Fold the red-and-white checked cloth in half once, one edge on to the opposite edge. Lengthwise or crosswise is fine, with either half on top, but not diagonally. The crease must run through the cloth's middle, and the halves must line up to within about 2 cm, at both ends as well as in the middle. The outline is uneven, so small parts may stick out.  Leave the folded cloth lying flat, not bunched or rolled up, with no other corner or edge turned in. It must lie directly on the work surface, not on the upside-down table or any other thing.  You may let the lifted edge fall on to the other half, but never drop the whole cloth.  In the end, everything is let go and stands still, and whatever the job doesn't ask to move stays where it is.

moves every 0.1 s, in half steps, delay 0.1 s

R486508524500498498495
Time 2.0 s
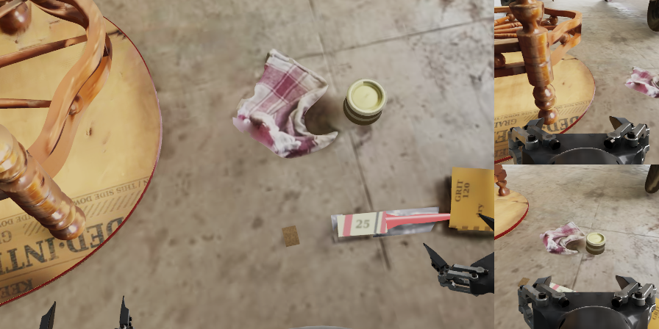C571 R574754313463559572589499546097e596683174 L441752286494558581600500508097e449678139

R469514549499496494495
R458516564499494494500e532536561
R470510541e533516543
R471514535499496494493
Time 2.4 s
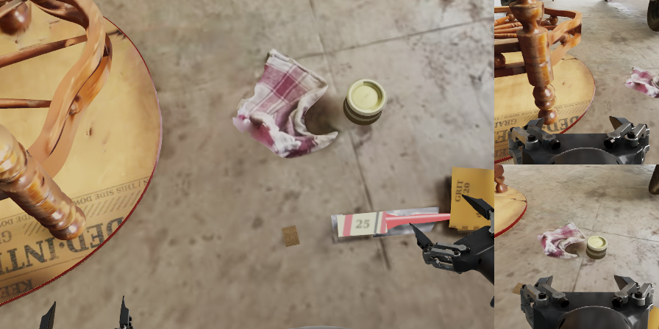C571 R569756321464561571588497547093e598687180 L441752286494558581600500508097e449678139

R467520547499496492493
R454516561499494494495
R473514538499496496500
R473512538501496496493e514518547
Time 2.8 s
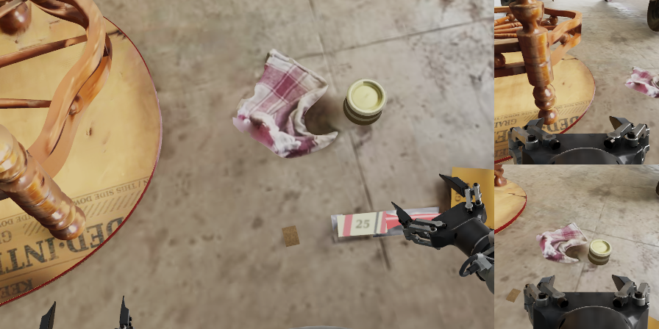C571 R562759331465563569586493550087e600694192 L441752286494558581600500508097e449678139

R471522548499494494493e512524559
R459520560499492492495
R473516538499496494500
R473516536499496496493
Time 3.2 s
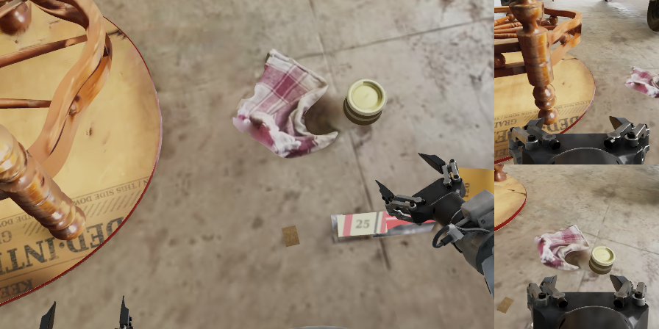C571 R557762340466564568584489553081e601699203 L441752286494558581600500508097e449678139

R471524548497496491493
R463522560497494491495
R473516536499496496500
R475520536499496494492
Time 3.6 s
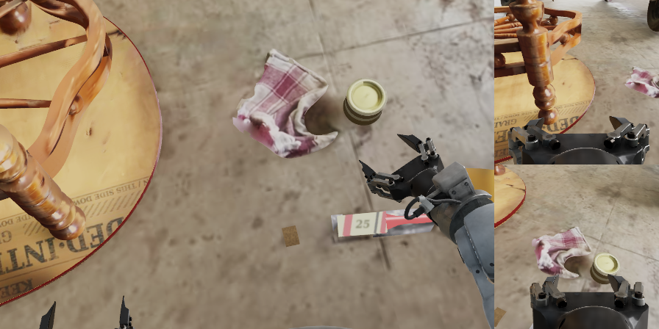C571 R551766350467567567582486555075e599704214 L441752286494558581600500508097e449678139

R469528547497494491492
R459524560499492492494
R475520534499496494500
R476524532497496493492
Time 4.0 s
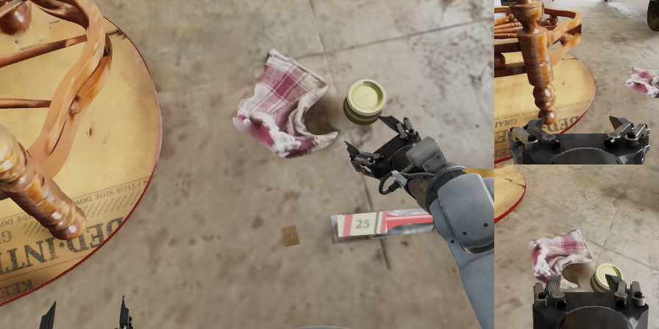C571 R545769359468568565579482558068e596707225 L441752286494558581600500508097e449678139

R469530545497494491492
R459530558500492490494
R472524530497496493500
R472526530497496493491
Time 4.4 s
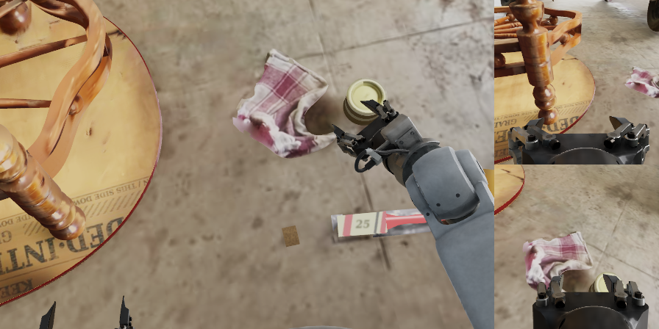C571 R540774368470571564576478561061e593708237 L441752286494558581600500508097e449678139

R470532543498494489491
R459534556498492489493
R472526531499494494500
R474528530497494493490e468502541
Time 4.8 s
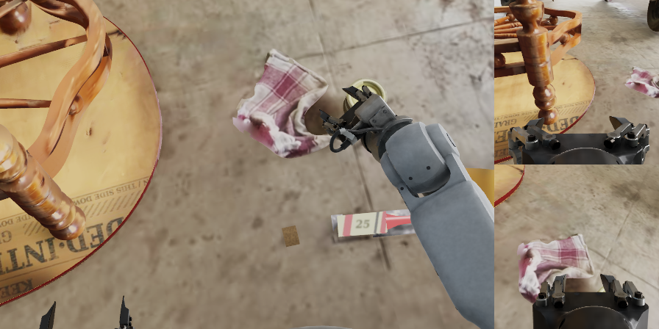C571 R535779376472573562573474564053e588709247 L441752286494558581600500508097e449678139

R472538542498494489490e459498556
R457536555498492489493
R473532528497494491500
R477536526498494489493
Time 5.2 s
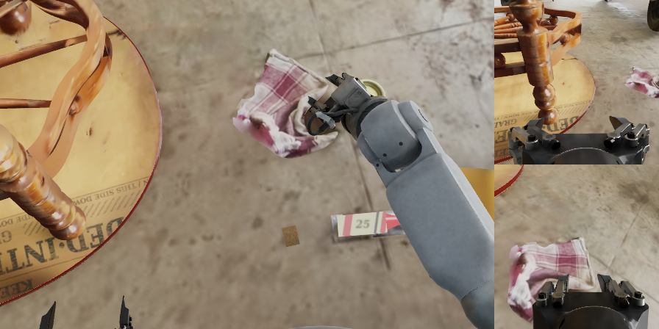C571 R529785386474575560567470567043e581708259 L441752286494558581600500508097e449678139

R473546536499492486493
R465544545498490487495
R475536524496494491500
R487536516497496493500
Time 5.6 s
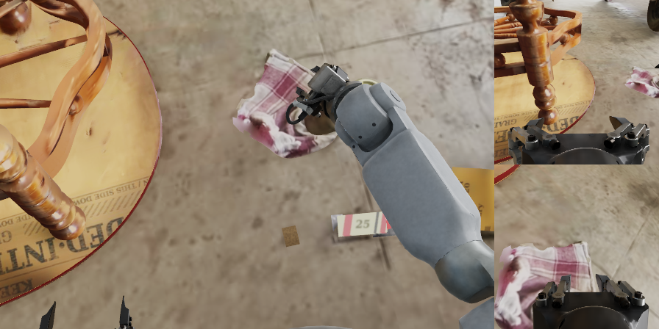C571 R524791393477577559562465571038e574705269 L441752286494558581600500508097e449678139

R487534516499496494500
R487532514499498494500
R488526512
R488522508498498498500e486484530
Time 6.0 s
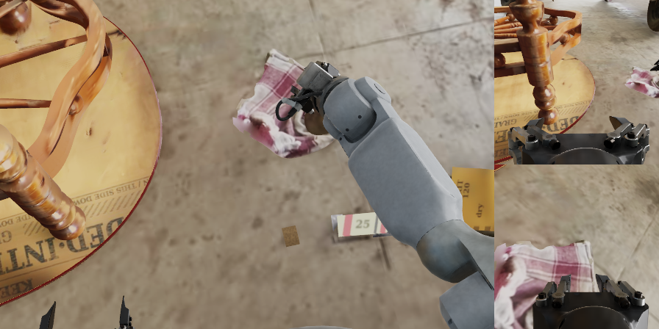C571 R522797396479579558558463572037e568702276 L441752286494558581600500508097e449678139

R493516507e493484527
R499514508499496496500
R501514508
R495514507
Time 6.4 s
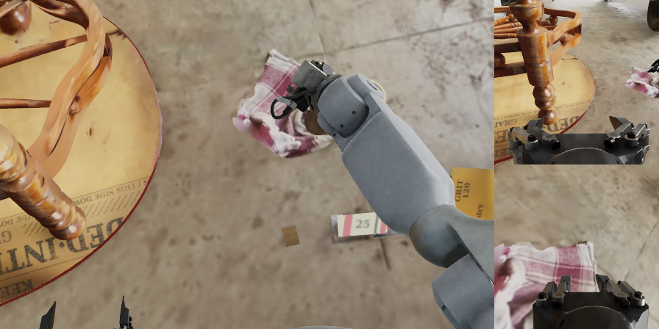C571 R521800398479580557557463573037e566700280 L441752286494558581600500508097e449678139

R491514506500498498500
R495510503
R496504499
hold
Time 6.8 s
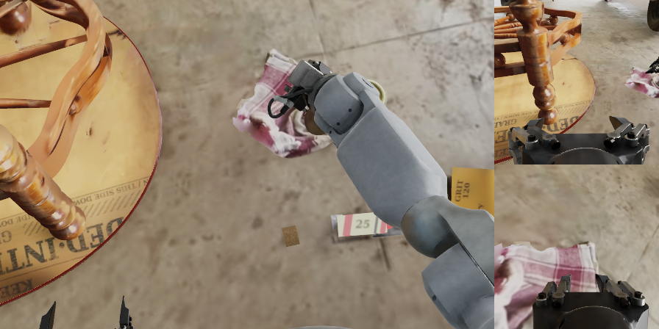C571 R520802399480580556556462574037e563698283 L441752286494558581600500508097e449678139

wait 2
R498504502
R498510502500500498500
R498512502
R496514499
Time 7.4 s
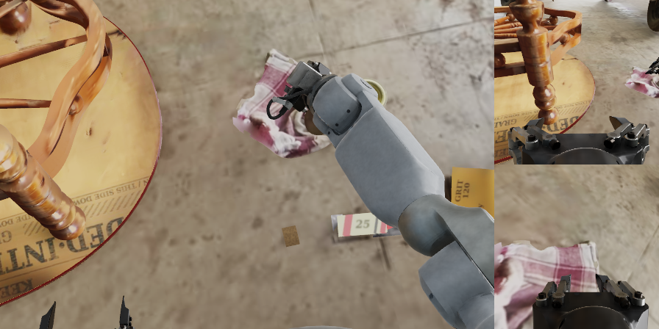C571 R520804400480580557556462573037e561697284 L441752286494558581600500508097e449678139

R498516498
R500500500
R500500500500500500500
hold
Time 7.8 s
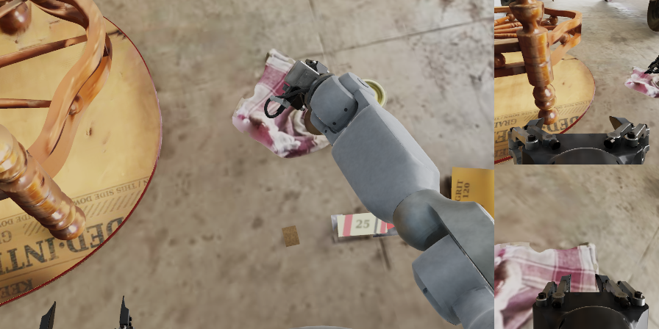C571 R519804401480579557556461573037e560696285 L441752286494558581600500508097e449678139

R504504499
R504504491
R503504482
R507504475
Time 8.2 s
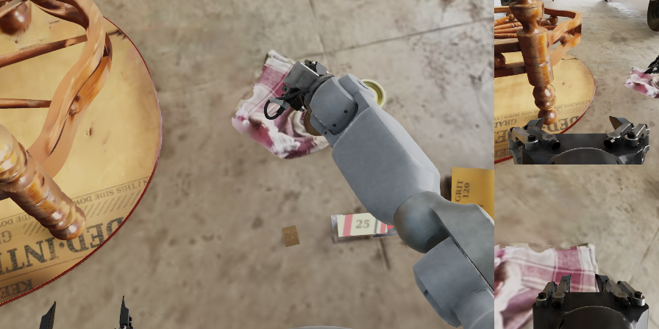C571 R518804400480579558556461573037e560697285 L441752286494558581600500508097e449678139

R509504471
R512504470
R512504470
R510494479
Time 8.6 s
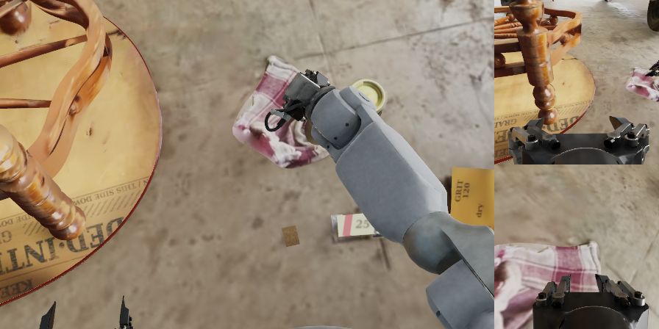C571 R519804395480579558556461573037e565701279 L441752286494558581600500508097e449678139

R508482491e532502494
R520480514e530490512
R533486528
R539492530
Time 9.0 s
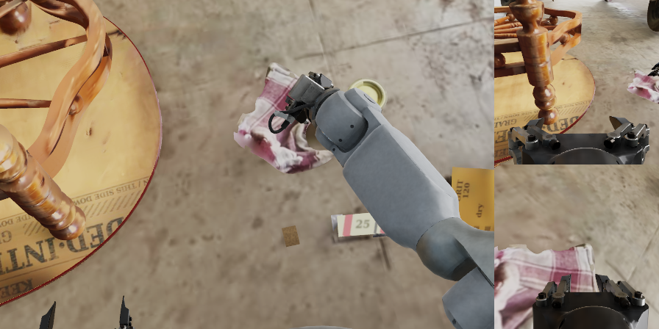C571 R520802393480579557556462573037e569702277 L441752286494558581600500508097e449678139

R528500513
R522502512
R518502513
R520502514
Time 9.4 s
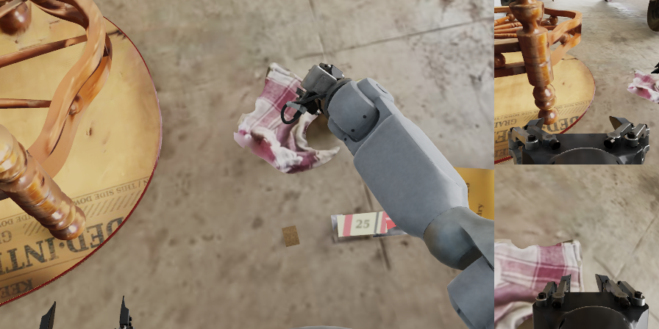C571 R525801398480579558556461573037e570700280 L441752286494558581600500508097e449678139

R518502511
R518502511
R518502511
R517502509
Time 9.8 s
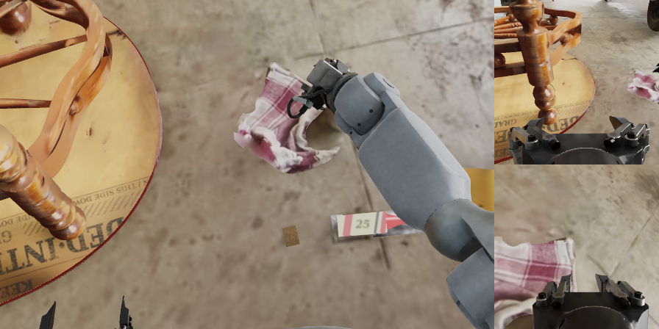C571 R528801400480579558556461573037e570698282 L441752286494558581600500508097e449678139

R515502507
R509500506e508490512
R508500503e508492510
R509500504
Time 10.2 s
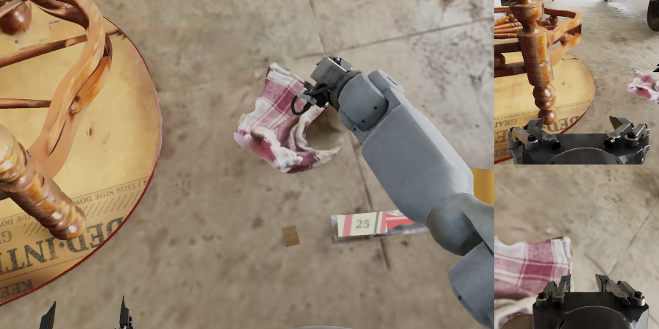C571 R529801401479579557557462573037e570697283 L441752286494558581600500508097e449678139

R508502501
R506500503
R506498503
R504498503
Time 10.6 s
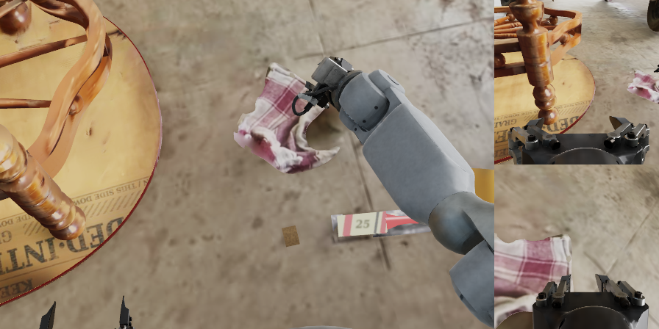C571 R530802401480579557556461573037e571697284 L441752286494558581600500508097e449678139

R504498503
R504498503
R504498503
R504498503
R504498503
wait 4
R498506498
R499512496
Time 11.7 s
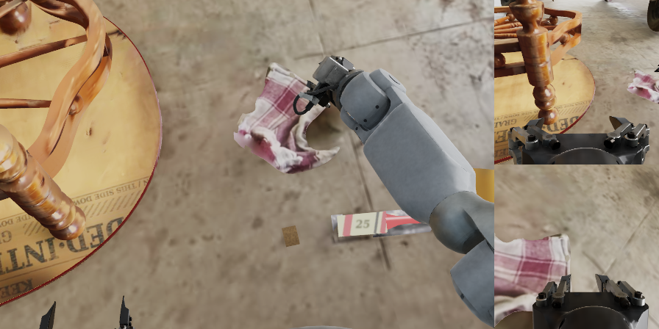C571 R530801401480579558556461573037e571697284 L441752286494558581600500508097e449678139

R497516493
R495518493
R493516493498500500500
R496516491
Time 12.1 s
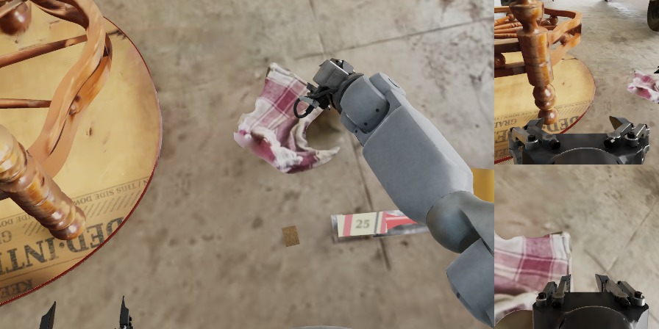C571 R530804401480579558556461573037e569696285 L441752286494558581600500508097e449678139

R495516495
R496518497
R497512495
R497514493
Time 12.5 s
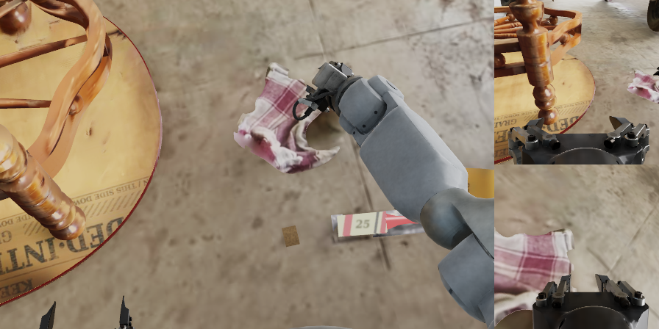C571 R530806401480579558556461573037e567696286 L441752286494558581600500508097e449678139

R497518493e488490512
R500500500500500500500
R500500500500500500500
hold
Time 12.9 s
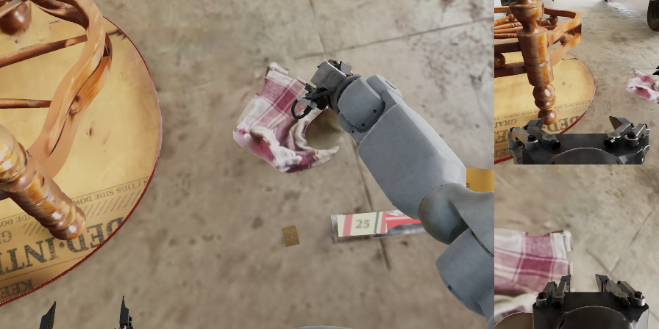C571 R530806402480579558556461573037e567694287 L441752286494558581600500508097e449678139

R500504498
R498506498500500500464
R498508498500500500464
R498508498498500500475
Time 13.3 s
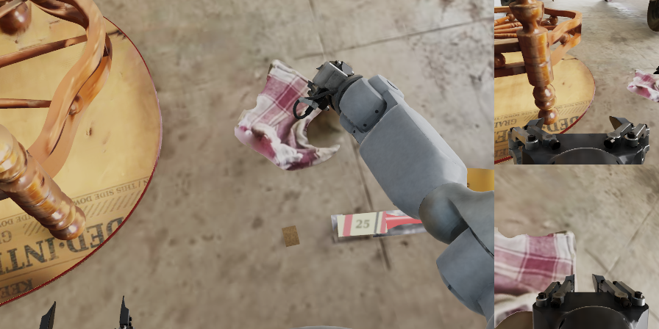C571 R530806402480579558557461572018e567694288 L441752286494558581600500508097e449678139

R494504497498500500492
R494502497500500500492
R495502495500500500492
R495504495
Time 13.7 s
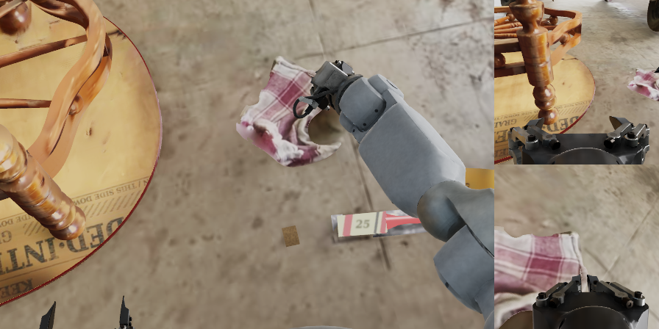C571 R531806402480579558557461572009e566694288 L441752286494558581600500508097e449678139

R497504495
R499504496
R498502498
R498504498
R498504498
R496502497
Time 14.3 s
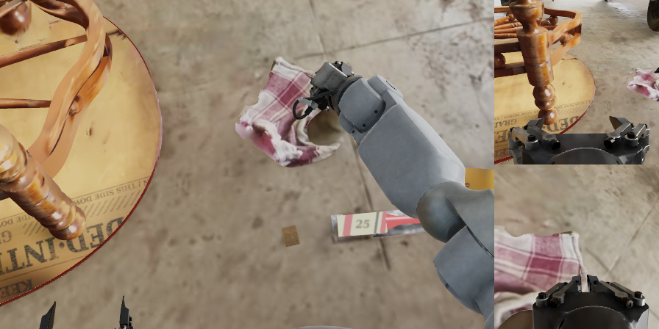C571 R530807402480579558557461572009e566694288 L441752286494558581600500508097e449678139

R494500497
R494502497
R499504496
R501504496
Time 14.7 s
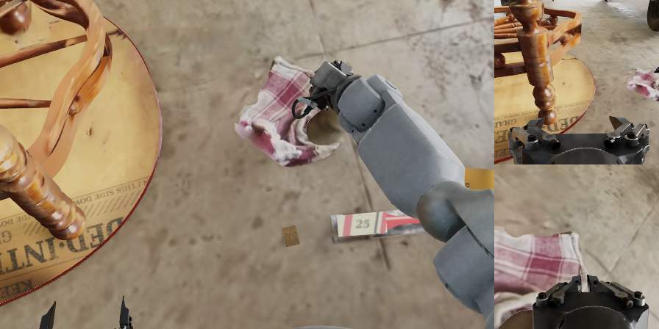C571 R530806402480579558557461572009e566694288 L441752286494558581600500508097e449678139

R499504496
R499504496
R499504496
R499504496
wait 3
R496486497503500496492
R497470495506498491492
